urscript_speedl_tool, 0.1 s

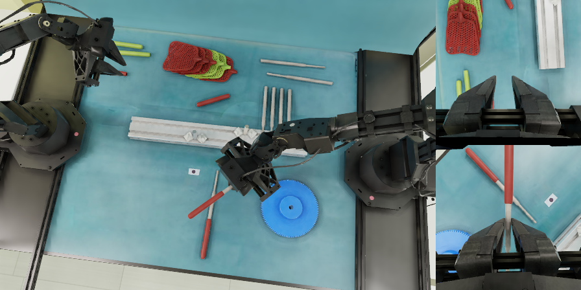R 50 790 137, -44 84 -32, -62 -2 78, 8. L -236 739 424, 56 83 -1, -18 11 -98, 20. Camera 897, 1 96 29, 100 -1 0

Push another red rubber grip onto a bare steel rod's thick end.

speedl(in_tool([0.010, -0.016, 0.044, 0.29, 0.01, -0.43]), a=5) # right
rq_move(255) # right
speedl(in_tool([-0.131, -0.083, -0.042, 0.05, 0.00, 0.02]), a=5) # left
rq_move(176) # left
